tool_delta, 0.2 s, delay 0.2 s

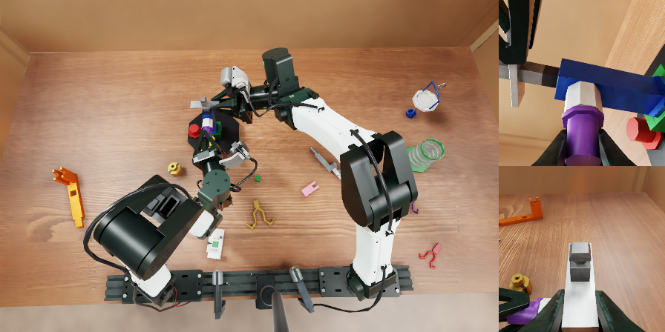R -88 600 367, -96 28 1, 2 0 100, 20. L -117 657 306, -24 7 97, 27 96 -1, 20. Camera 785, -1 95 32, 100 1 0

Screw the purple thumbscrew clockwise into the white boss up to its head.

R500500500500500500487 L498500500503499513488
